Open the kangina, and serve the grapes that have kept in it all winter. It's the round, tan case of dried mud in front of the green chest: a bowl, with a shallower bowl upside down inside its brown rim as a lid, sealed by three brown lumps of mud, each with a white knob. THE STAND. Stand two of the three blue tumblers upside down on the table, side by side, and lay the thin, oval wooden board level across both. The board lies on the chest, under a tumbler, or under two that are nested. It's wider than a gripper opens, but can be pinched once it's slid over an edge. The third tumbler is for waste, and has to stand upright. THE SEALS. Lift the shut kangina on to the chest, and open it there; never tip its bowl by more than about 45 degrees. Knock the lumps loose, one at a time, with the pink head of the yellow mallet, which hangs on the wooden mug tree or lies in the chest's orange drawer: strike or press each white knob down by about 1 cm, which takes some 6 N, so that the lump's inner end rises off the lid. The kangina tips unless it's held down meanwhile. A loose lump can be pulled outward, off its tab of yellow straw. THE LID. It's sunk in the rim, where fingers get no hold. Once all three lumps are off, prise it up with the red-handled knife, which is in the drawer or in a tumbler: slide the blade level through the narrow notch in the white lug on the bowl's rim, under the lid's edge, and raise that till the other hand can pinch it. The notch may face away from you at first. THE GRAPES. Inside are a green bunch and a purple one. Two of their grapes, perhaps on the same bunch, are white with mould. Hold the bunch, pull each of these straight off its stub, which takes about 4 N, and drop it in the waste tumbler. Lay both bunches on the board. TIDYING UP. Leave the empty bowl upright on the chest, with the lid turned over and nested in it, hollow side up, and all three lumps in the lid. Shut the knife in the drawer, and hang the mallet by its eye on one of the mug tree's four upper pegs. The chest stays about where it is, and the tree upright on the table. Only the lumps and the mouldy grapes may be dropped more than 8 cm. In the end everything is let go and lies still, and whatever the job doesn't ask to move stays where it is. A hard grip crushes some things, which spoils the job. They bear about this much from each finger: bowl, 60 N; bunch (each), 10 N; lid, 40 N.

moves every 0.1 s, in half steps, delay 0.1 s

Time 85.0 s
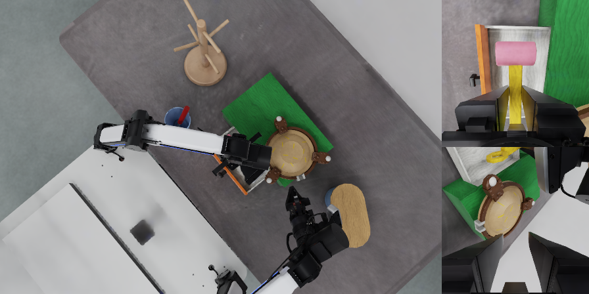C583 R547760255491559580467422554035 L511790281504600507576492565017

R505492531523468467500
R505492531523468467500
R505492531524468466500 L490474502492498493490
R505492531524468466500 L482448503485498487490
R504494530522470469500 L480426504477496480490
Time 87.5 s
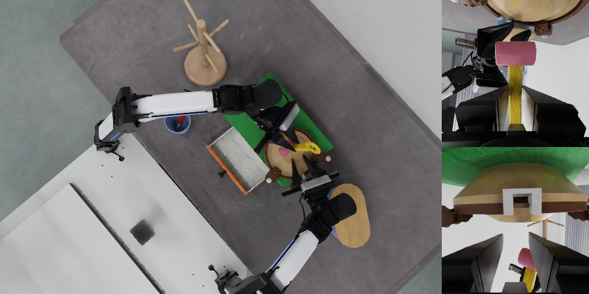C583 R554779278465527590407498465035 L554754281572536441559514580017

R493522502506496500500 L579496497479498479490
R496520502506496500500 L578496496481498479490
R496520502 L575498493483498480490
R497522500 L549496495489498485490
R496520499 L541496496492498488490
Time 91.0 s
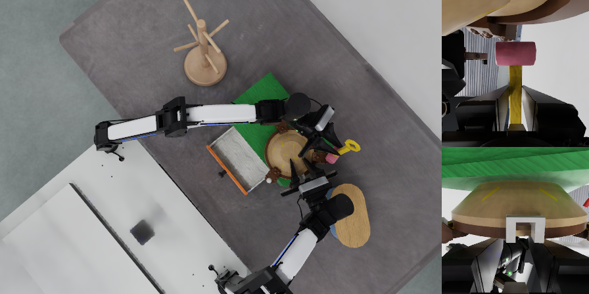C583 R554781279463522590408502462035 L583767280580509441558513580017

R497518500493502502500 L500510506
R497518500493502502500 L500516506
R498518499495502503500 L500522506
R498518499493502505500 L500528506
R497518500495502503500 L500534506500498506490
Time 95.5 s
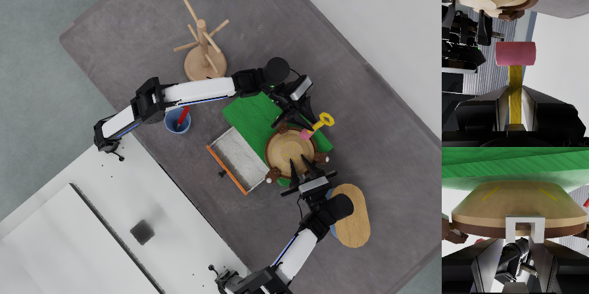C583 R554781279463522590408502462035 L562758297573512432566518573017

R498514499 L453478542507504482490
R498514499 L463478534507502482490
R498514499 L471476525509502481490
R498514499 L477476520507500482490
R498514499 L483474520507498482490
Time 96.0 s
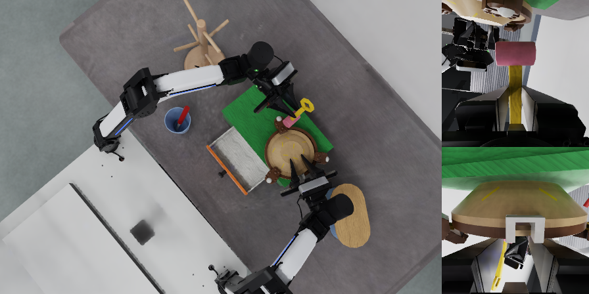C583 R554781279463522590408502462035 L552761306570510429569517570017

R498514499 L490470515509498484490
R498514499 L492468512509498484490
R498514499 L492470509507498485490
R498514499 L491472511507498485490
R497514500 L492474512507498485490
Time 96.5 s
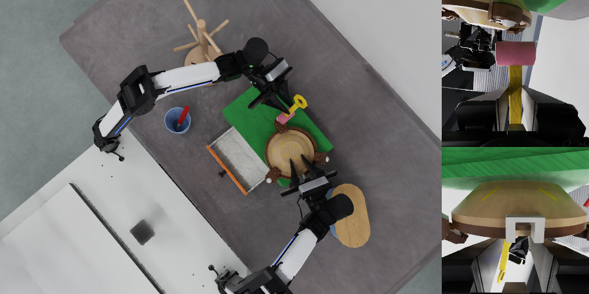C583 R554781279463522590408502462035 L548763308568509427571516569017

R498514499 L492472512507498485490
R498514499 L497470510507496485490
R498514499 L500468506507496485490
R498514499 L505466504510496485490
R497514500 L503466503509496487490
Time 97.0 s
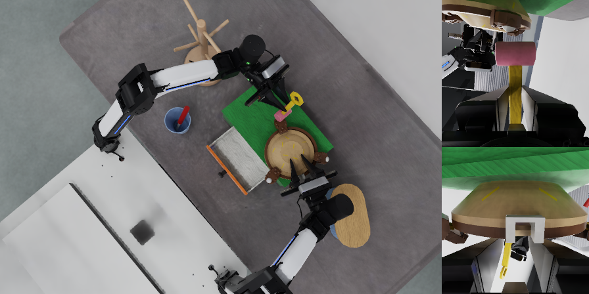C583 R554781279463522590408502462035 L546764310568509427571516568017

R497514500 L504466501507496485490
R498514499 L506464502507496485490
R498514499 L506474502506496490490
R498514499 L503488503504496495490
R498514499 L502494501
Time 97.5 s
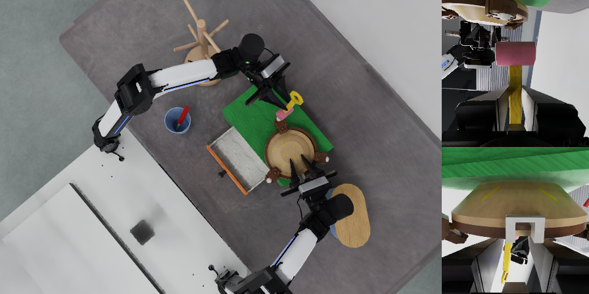C583 R554781279463522590408502462035 L547760311569508428571510570017

R498514499
R498514499
R498514499
R498514499
R497514500
R498514499 L498514499
R498514499 L498528499
R498514499 L498532499
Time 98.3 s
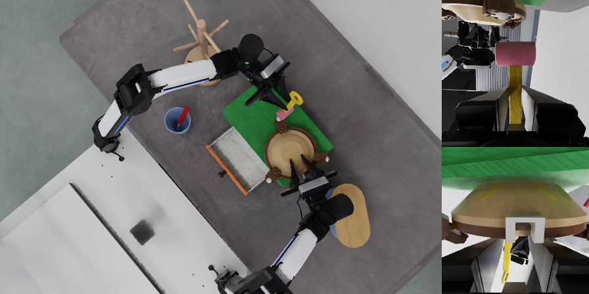C583 R554781279463522590408502462035 L547761311570508429571509570017

R498514499 L501530498500502503490
R498514499 L503524500
R498514499 L500524500
R498514499 L500522500
R498514499 L500524500
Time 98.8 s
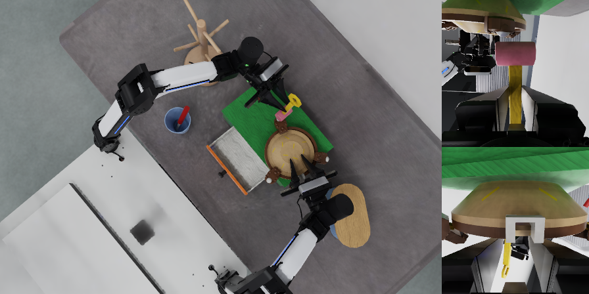C583 R554781279463522590408502462035 L547765310570508429571509570017

R498514499 L500524500
R498514499 L500524500
R498514499 L500530500
R498514499 L502530501
R498514499 L502530501498498506490
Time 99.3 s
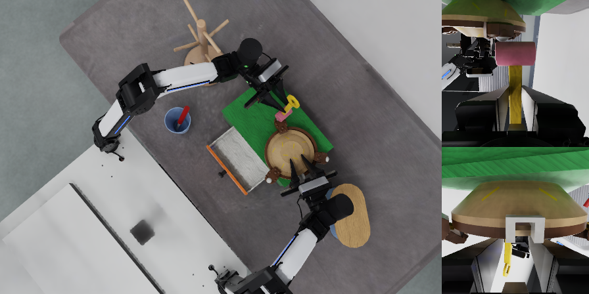C583 R554781279463522590408502462035 L546766310569507428572506569017

R498514499 L502530501496498507490
R498514499 L502530501495498509490
R498514499 L502530501495498512490
R498514499 L503530503495498512490
R498514499 L503528503497498510490
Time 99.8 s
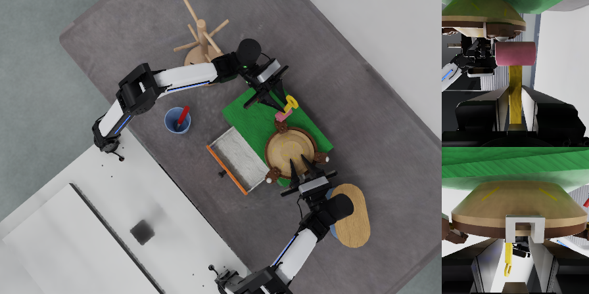C583 R554781279463522590408502462035 L546767310569506428572505569017

R498514499 L501522498496500507490
R498514499 L501512496
R498514499 L498502496
R498514499 L498500496
R498514499 L498498496
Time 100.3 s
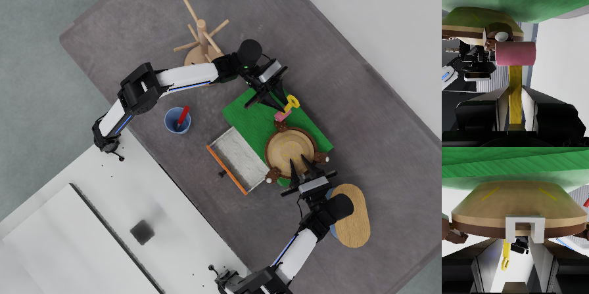C583 R554781279463522590408502462035 L547770311570508429571508570017

R498514499
R498514499
R497514500
R497514500
R498514499
R498514499 L498478499
R498514499 L498456499
R498514499 L502450489
R498514499 L504444483505500491490
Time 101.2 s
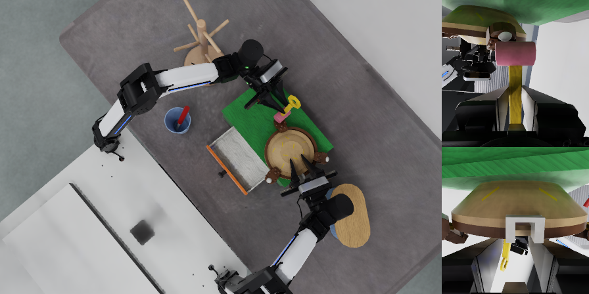C583 R554781279463522590408502462035 L547770310569509428571513570017

R497514500 L512440471509498487490
R498514499 L516438461509498484490
R498514499 L508444451510498482490
R498514499 L498450451511496481490
R497514500 L485458450511496478490
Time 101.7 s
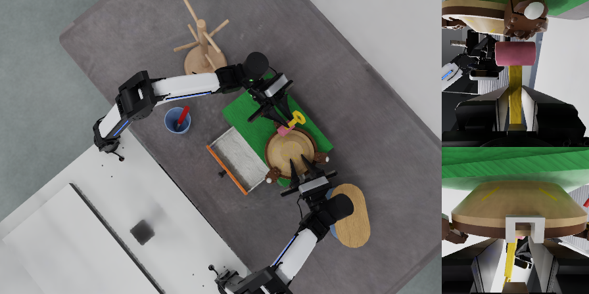C583 R554781279463522590408502462035 L548764296568511427572510569017

R498514499 L478464446511496478490
R498514499 L481466460510496479490
R497514500 L479464460511496478490
R498514499 L475466455511494478490
R498514499 L473464445511496475490
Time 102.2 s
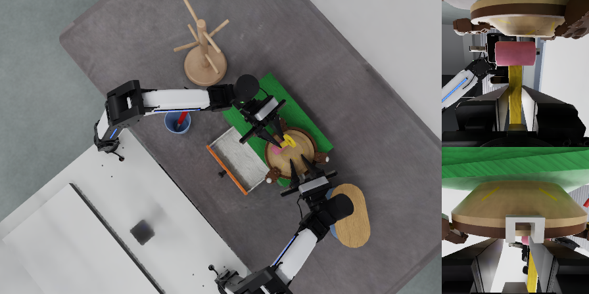C583 R554781279463522590408502462035 L541765282568512428572503569017

R498514499 L486462467508496478490
R498514499 L485462471508496478490
R497514500 L478464458508496478490
R498514499 L473462448510496477490
R498514499 L485460466505496478490
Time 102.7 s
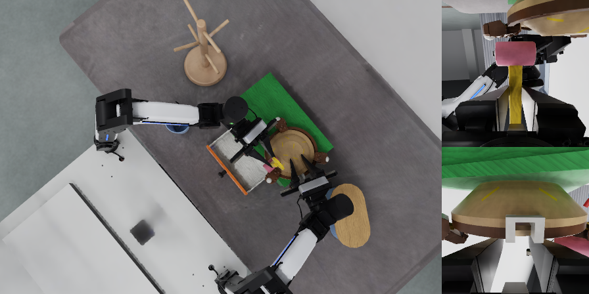C583 R554781279463522590408502462035 L535765269568512428573495568017

R498514499 L491462479505494478490
R498514499 L490464481506494481490
R497514500 L491462479506496481490
R498514499 L492460482504498480490
R498514499 L497462492503496481490
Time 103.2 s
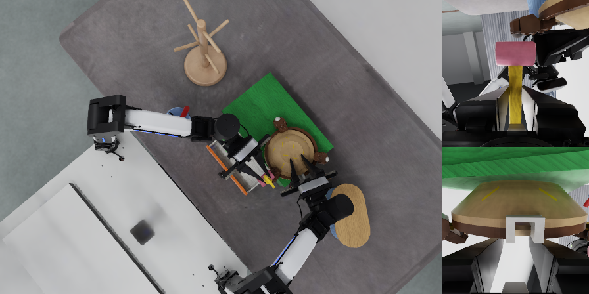C583 R554781279463522590408501462035 L531765260568511428573489568017

R497514500 L498460496502496483490
R498514499 L500460497502496483490
R498514499 L497460497502496483490
R498514499 L497460497502496483490
R498514499 L500460497502496483490
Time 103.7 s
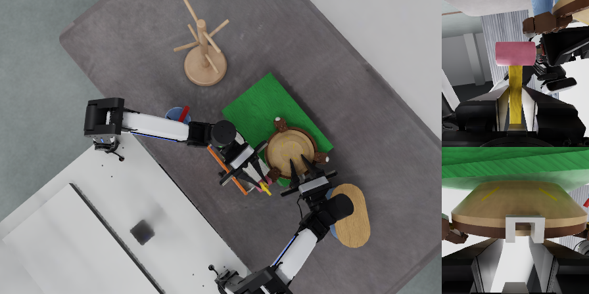C583 R554781279463522590408501462035 L529766256569512428572487568017

R498514499 L501460498500496484490
R498514499 L502462504500496484490
R498514499 L505460510500496484490
R498514499 L505460512500496484490
R498514499 L506460511499496486490
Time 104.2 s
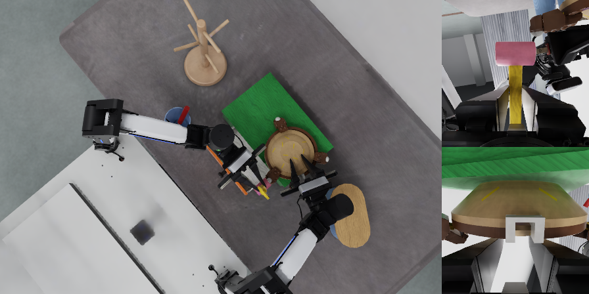C583 R554781279463522590408501462035 L528766254569512429572485568017

R498514499 L506460511499496486490
R498514499 L506460511499496486490
R498514499 L505466510499498489490
R498514499 L503478505499498492490
R497514500 L500490503
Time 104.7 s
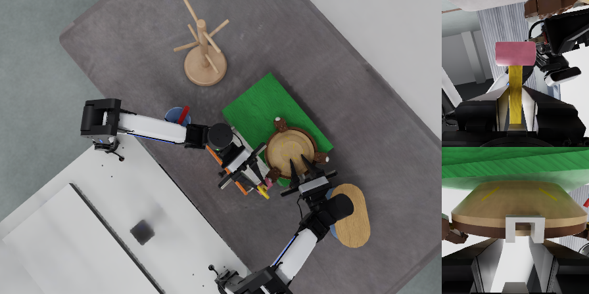C583 R554781279463522590407501462035 L529762255570508429571482568017

R498514499 L500496503
R498514499
R498514499
R498514499
R498514499
R498514499
R498514499 L500514500
R498514499 L500526500
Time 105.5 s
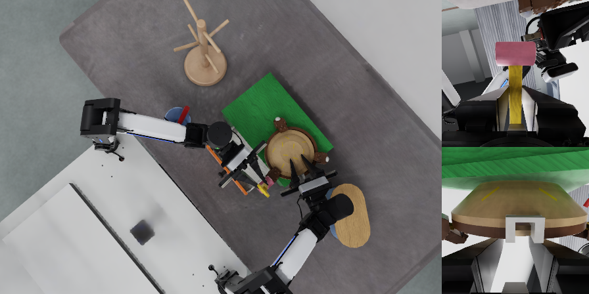C583 R554781279463522590408501462035 L529761256571506430570481569017

R498514499 L500532500
R498514499 L502534501499502502490
R498514499 L503520500
R498514499 L500518497
R497514500 L500518497
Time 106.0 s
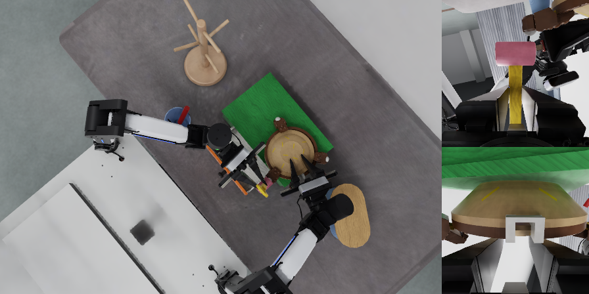C583 R554781279463522590407501462035 L529766256571506429570480569017

R498514499 L500522497
R498514499 L498522499
R498514499 L498522499
R498514499 L500526497
R498514499 L501526498
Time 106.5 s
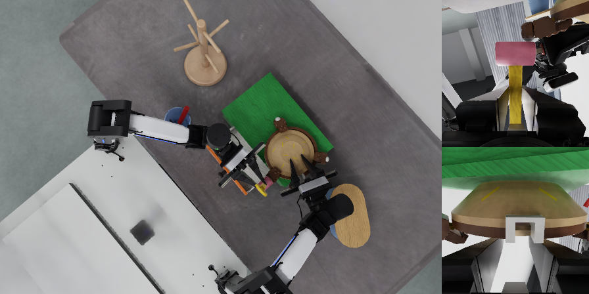C583 R554781279463522590407501462035 L529767256571504429570479568017

R498514499 L500526500499500507490
R498514499 L500526500501500508490
R498514499 L498526499501500508490
R498514499 L498526499499500510490
R498514499 L498526499499500510490
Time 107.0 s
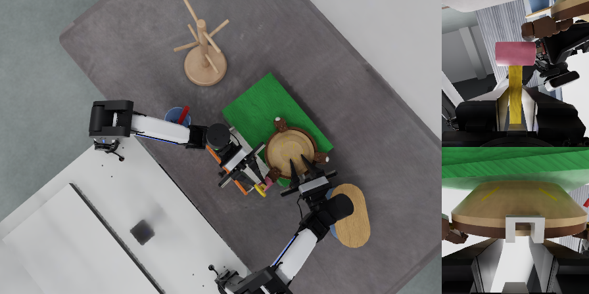C583 R554781279463522590407501462035 L529767256570502429570478568017

R498514499 L500524500499500510490
R498514499 L500522500499500510490
R498514499 L500520500499500510490
R498514499 L500518500501498508490
R498514499 L500512500
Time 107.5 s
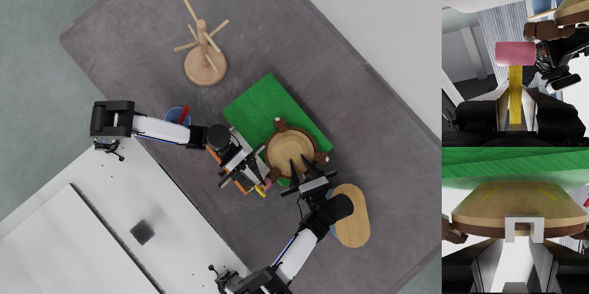C583 R554781279463522590408501462035 L529769255570504428571480568017

R498514499 L502506501
R498514499
R498514499
R498514499
R498514499
R498514499
R498514499
R498488499495500503520 L502476501
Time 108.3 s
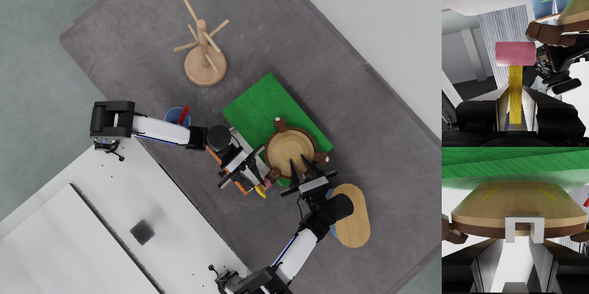C583 R554781279463522590408501462035 L529770255570505429571481568017

R498464499495500503520 L502452501
R497452497496502502511 L502426501
R500436500503504500500 L498406499498502490490
R505436504503508500500 L498398499499504483490
R507444504500514503500 L498404496499504480490
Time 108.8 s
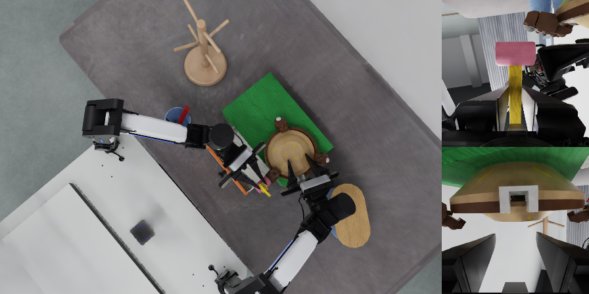C583 R554776278468528590406496467054 L529763256571512431570487570017

R510440503498522506500 L497428495500504482490
R515430505496530507500 L497442497499504480490
R517428504495534509500 L494448510497496479490
R519432503492536509500 L489446525494486479490
R519442503491536511500 L486444544491474479490
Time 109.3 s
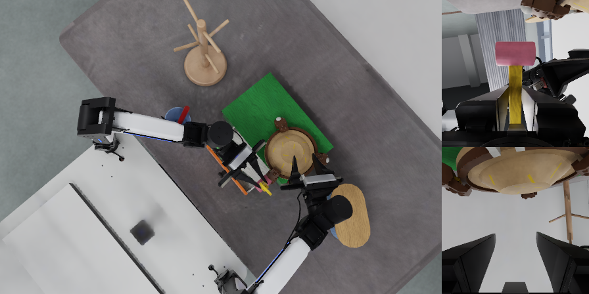C583 R558766279489536593401488493054 L528762258573512433568488572017

R516450503492536512500 L486442556490468478490
R516460503494536510500 L485444564487464478490
R519466503494536510500 L483442562487464478490
R519470503492538509500 L482440564487462478490
R519474503493538508500 L482440564488462477490
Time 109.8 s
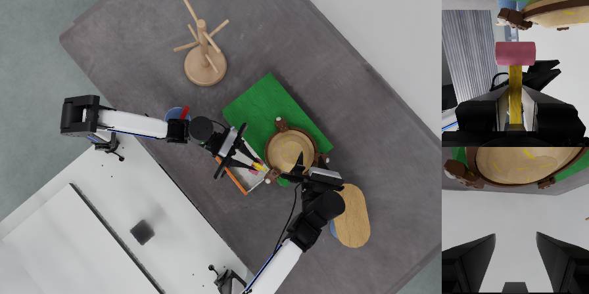C583 R562762279514549586406480526054 L524762273591509458542494591017

R517476504495538509500 L482440564488462477490
R520476504495538509500 L482442564488462477490
R520476504495538509500 L479440564489462480490
R519478503495538509500 L479440564489462480490
R517478504495538509500 L479442564489464480490
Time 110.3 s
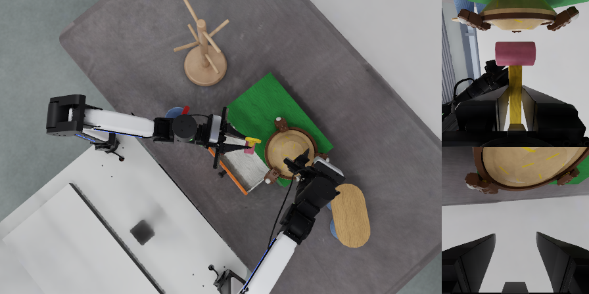C583 R565763278534560572420478556054 L520761288599506490510501600017

R517480504497538510500 L481446565489464480490
R519480503497538510500 L481442565489462480490
R519482503495538509500 L479442564490462478490
R517482504495540509500 L478446563490462481490
R517484504494540510500 L478448563490462481490
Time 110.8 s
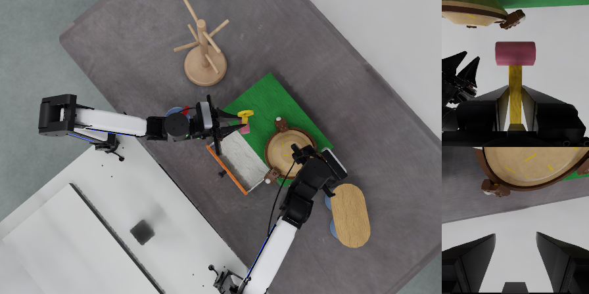C583 R568764278548570554440481578054 L516761302598506520480508598017

R517488502495540512500 L478448565490462481490
R517494499495540512500 L478448565489462482490
R516502500494540510500 L479448564487462481490
R517508502494540510500 L481444562489462480490
R516518500494540510500 L481446562490464481490
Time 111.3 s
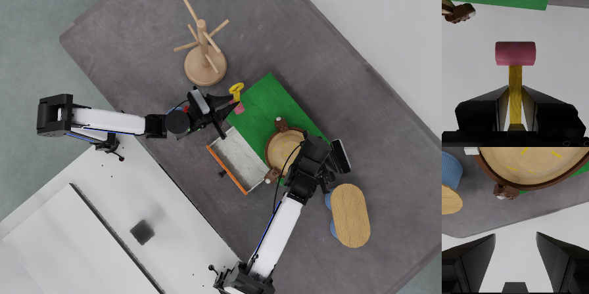C583 R572767278554580526472489595054 L510761320584510553446515583017

R516524500494540510500 L482452561490464481490
R510512501500526506500 L490452536494478482490
R508516499500526506500 L494454529496484483490
R512516505500528506500 L495452527497484482490
R510522503498526506500 L496454526497486482490
